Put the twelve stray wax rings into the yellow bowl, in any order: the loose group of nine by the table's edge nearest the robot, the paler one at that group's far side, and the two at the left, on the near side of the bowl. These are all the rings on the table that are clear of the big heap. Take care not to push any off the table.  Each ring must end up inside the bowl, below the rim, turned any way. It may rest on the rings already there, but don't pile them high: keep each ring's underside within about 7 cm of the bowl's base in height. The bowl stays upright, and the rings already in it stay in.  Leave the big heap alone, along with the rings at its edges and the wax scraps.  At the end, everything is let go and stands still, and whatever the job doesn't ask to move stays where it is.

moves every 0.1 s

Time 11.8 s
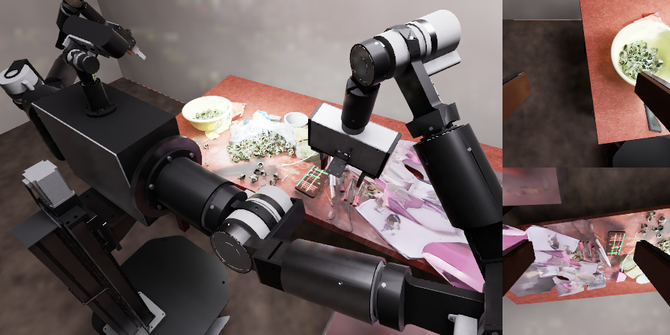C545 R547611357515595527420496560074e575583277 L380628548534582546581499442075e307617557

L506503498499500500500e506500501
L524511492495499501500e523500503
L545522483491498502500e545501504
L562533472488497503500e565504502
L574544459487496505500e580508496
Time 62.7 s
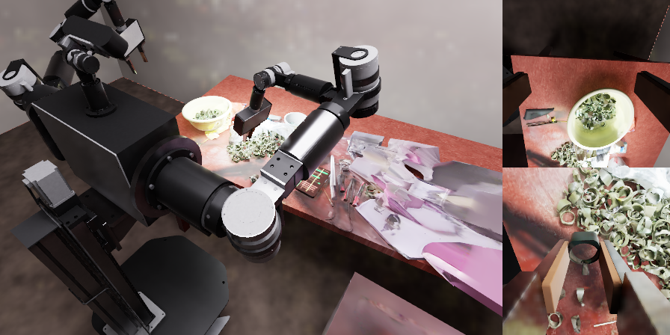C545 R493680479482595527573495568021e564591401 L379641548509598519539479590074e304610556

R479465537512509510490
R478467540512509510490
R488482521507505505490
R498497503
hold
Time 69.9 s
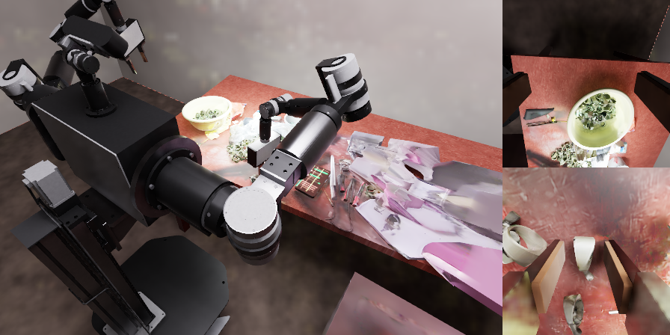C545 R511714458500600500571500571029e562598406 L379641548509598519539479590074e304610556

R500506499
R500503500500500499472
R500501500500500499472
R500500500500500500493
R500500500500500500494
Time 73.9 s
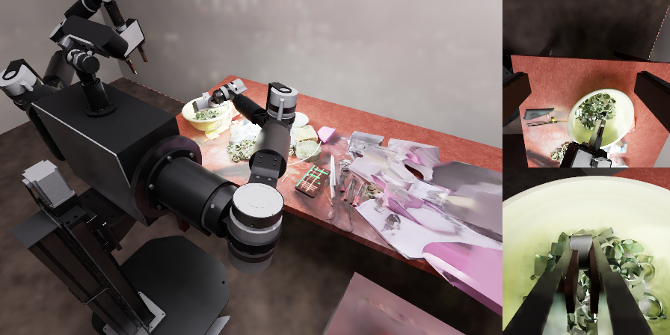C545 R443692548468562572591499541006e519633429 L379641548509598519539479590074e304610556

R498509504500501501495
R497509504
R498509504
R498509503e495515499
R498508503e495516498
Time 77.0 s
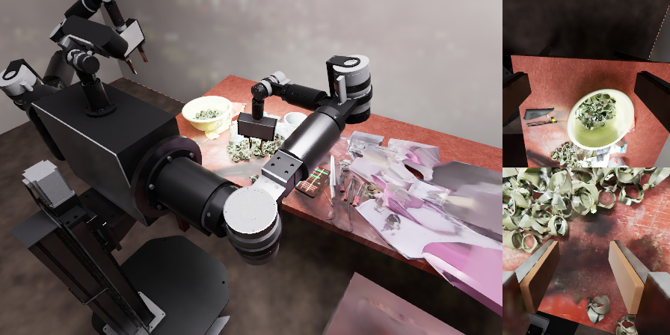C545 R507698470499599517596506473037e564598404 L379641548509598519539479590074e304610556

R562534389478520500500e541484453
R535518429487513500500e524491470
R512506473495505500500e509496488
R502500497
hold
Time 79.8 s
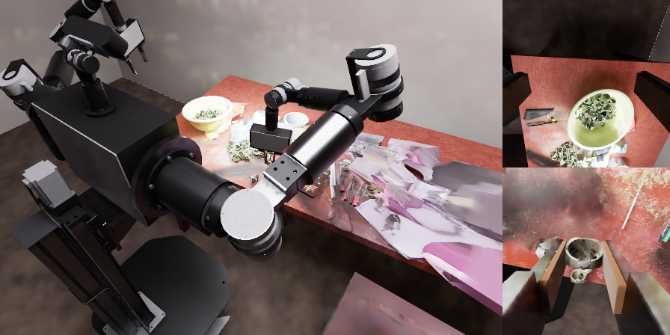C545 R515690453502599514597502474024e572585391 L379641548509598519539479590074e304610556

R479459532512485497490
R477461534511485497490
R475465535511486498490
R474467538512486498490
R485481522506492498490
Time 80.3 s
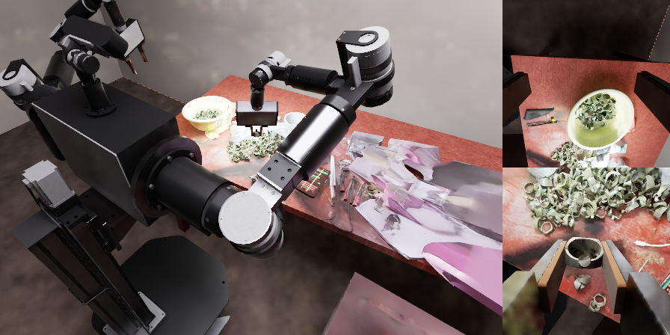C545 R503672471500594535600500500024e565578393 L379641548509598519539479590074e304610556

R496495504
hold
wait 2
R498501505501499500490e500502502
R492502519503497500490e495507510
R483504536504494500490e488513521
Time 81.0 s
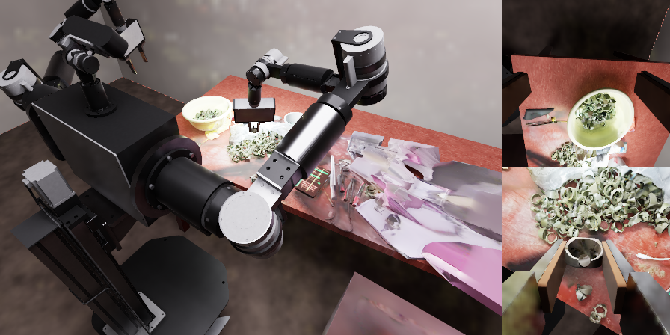C545 R500671478499593538600499505024e562580397 L379641548509598519539479590074e304610556

R475506550506491500490e481520529
R467509561508489500490e474526535
R461511566508488500490e468531538
R457513568508488499490e462535539
R455516564509489498490e458537536
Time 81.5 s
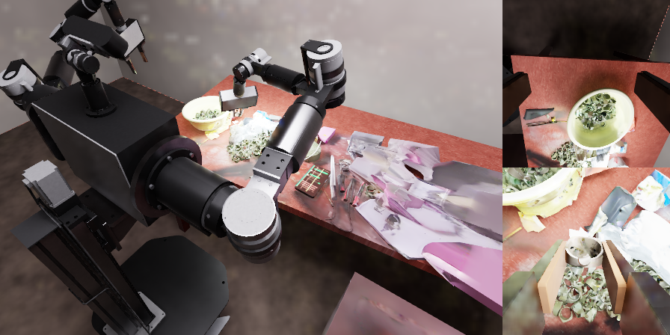C545 R481676513491586551597495526024e546595416 L379641548509598519539479590074e304610556

R452517561509489498490e455538533
R453518553508489498490e454537528
R456518545508491498490e456534522
R461517536506493497490e459530517
R469515525504494497490e466524511
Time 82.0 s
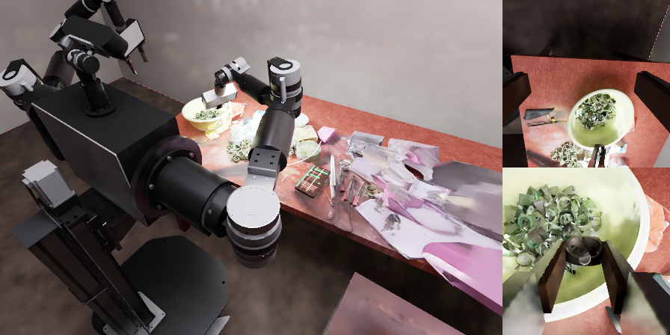C545 R459685538485578561590485541024e524612428 L379641548509598519539479590074e304610556

R476512517504496499490e475517507
R487507509502498499490e486510503
R495503503e494504501
hold
hold
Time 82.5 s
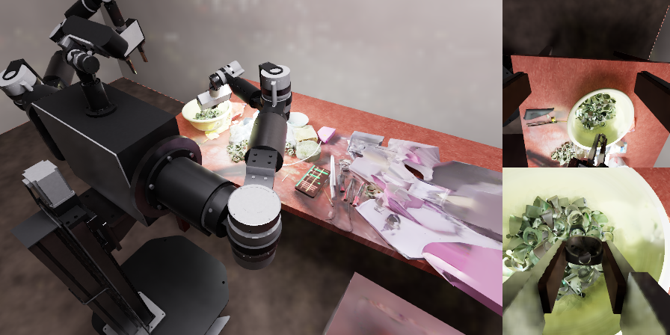C545 R454687542485577562589483543024e517617430 L379641548509598519539479590074e304610556

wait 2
R500505500
R500510500
R500511500
R500511500
R500511500e503516500
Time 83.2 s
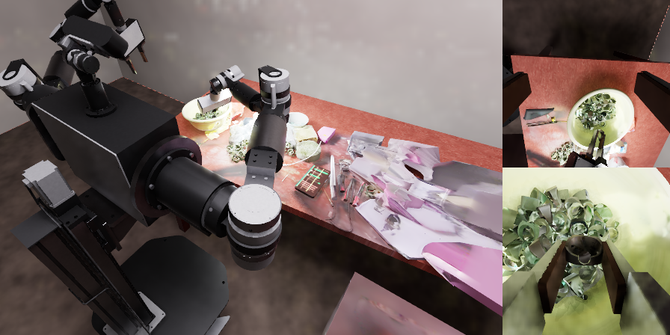C545 R454692542485577562589483543024e517620430 L379641548509598519539479590074e304610556

R500511500e503518499
R499511500
R500511499
R500510499
R500509500
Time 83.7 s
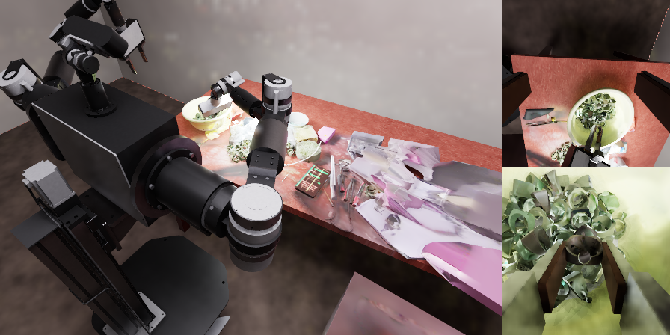C545 R454698542485577562589483543024e517626430 L379641548509598519539479590074e304610556

R500505500500500501514e502510499
R500501500500500501512e502507499
R500500500500500501505
hold
hold
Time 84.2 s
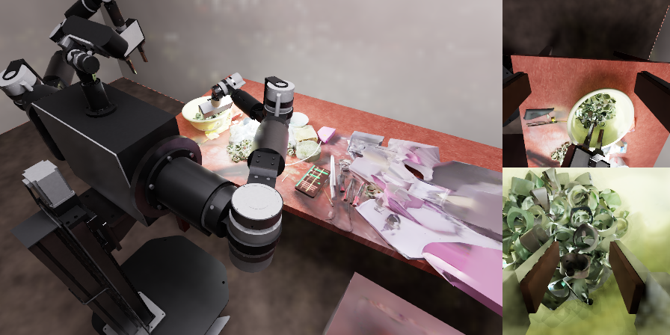C545 R454699542484576562589484543036e518626429 L379641548509598519539479590074e304610556

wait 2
R501483494
R503467488
R510457481495506501500
R515454474490513502500
R517457469490515502500
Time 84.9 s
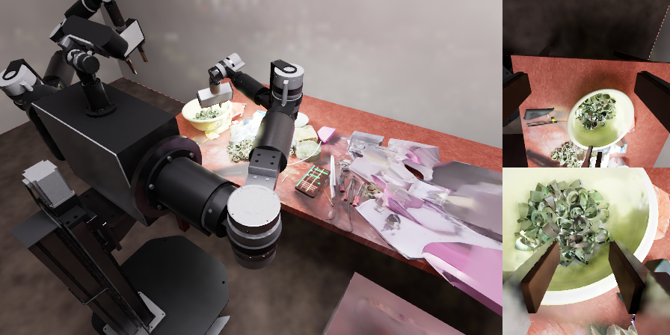C545 R458680531490583556594490532036e524613428 L379641548509598519539479590074e304610556

R519462465490514502500e514473493
R521466462489514502500e516478492
R521467460489515503500
R511481478495508502500
R503495496
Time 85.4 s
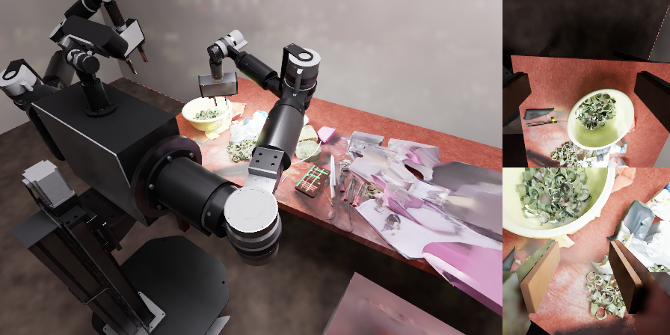C545 R466666515497590544599497513036e530602424 L379641548509598519539479590074e304610556

hold
hold
hold
R502502497e502498499
R507508488499502500500e510493495
R516518474497504501500e520486489
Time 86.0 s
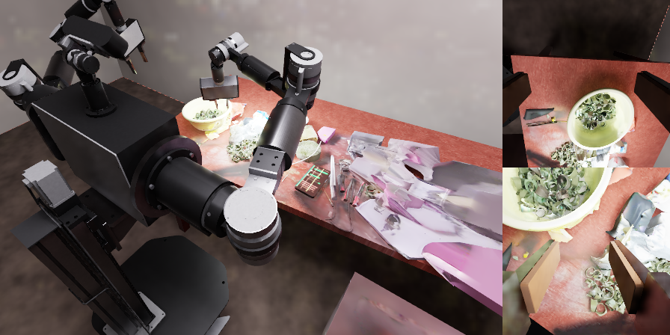C545 R469669510497591542599498511036e534600422 L379641548509598519539479590074e304610556

R526530458495506501500e530480483
R537540442492510501500e534477478
R546547426488513502500e537474472
R553550410485516503500e537472468
R555547400483520503500e535472465
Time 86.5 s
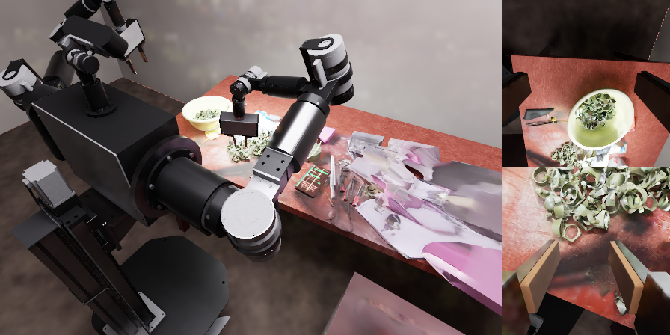C545 R490693471500598522599503486036e552587409 L379641548509598519539479590074e304610556

R551537401483522502500e529475467
R542528407484520502500e524479469
R530518429488516502500e517484476
R517509457493510501500e510491485
R506502485498504500500e504497495
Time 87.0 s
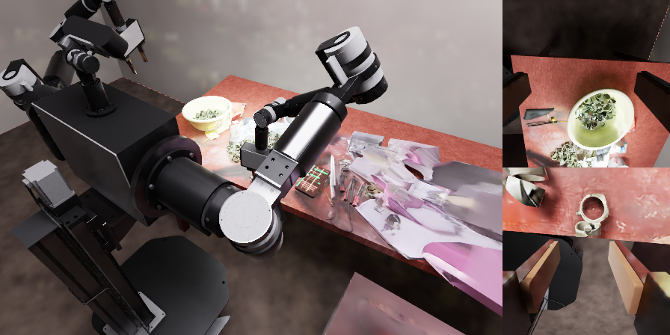C545 R507705434500600500591500458036e562579397 L379641548509598519539479590074e304610556

R501500498
hold
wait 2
R500504500
R500509500
R500511499
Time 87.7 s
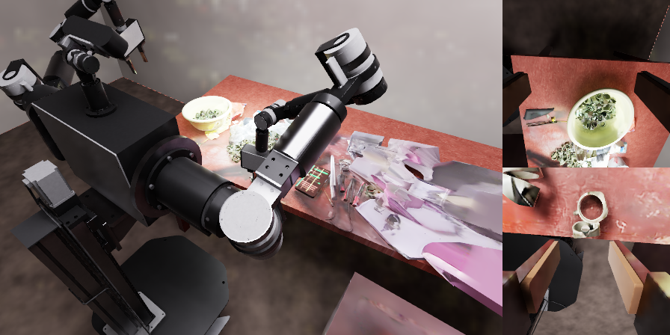C545 R507707434500600501591500458036e562580397 L379641548509598519539479590074e304610556

R500511499
R500511499
R500511499
R501511500
R501511500
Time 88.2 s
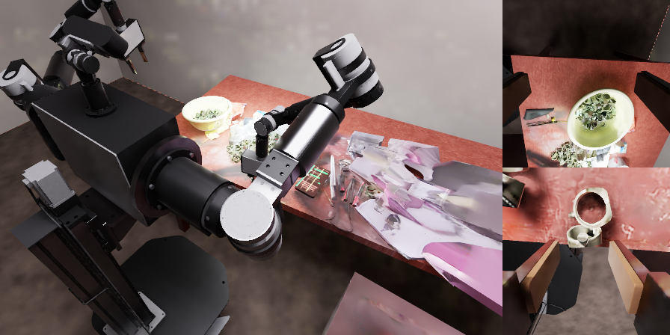C545 R507713434500600501591500458036e562583400 L379641548509598519539479590074e304610556

R500509499
R500506499
R500503500499500500464
R500501500499500500464
R499500500500500500478
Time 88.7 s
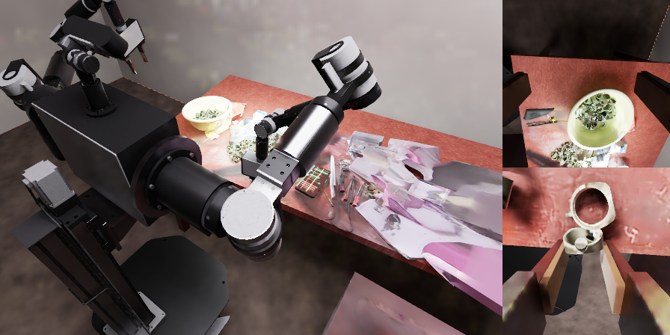C545 R507715433500600500590500457024e562584400 L379641548509598519539479590074e304610556

R500500500500500500478
R500500500500500500478
R497498497
R494495493
R496480496
R500467500
R496457510506494500490
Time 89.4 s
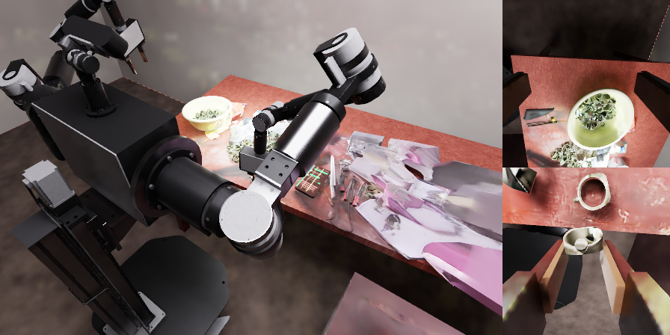C545 R505704432500600501591501459024e562578397 L379641548509598519539479590074e304610556

R491450518512488500490
R487451524514487499490
R484455529513487499490
R481459533513486500490
R480461536513487500490
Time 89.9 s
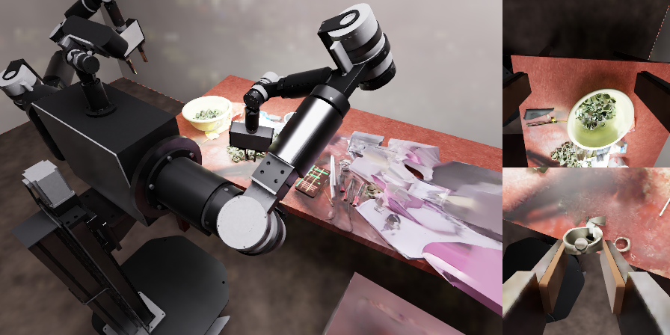C545 R497680447497597525599507485024e559565388 L379641548509598519539479590074e304610556

R489479520507493500490
R497495505
hold
hold
R498500505501499500490e499501502
R491500518503496500490e497507510
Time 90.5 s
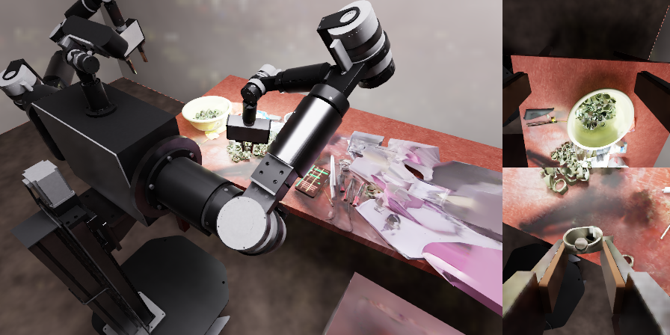C545 R494677453495595530599508491024e558565389 L379641548509598519539479590074e304610556

R482501535505493501490e494515520
R474502551507490502490e491522529
R466502563509488501490e487530535
R459502570511487501490e483537540
R454503574511486502490e479543540
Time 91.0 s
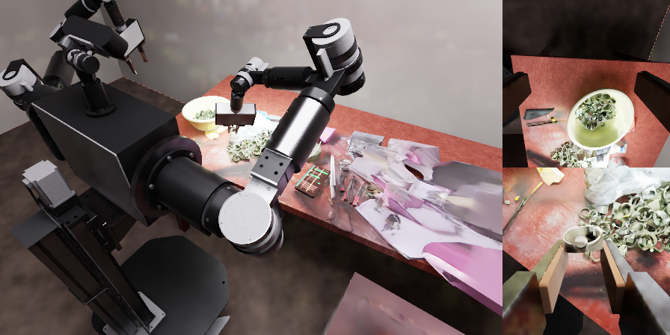C545 R477677485485589544599509514024e551580406 L379641548509598519539479590074e304610556

R452504574511487502490e476547539
R452507573512489502490e472551537
R453509569512490502490e468553534
R458512562510491501490e466553528
R463515554509493500490e464551524
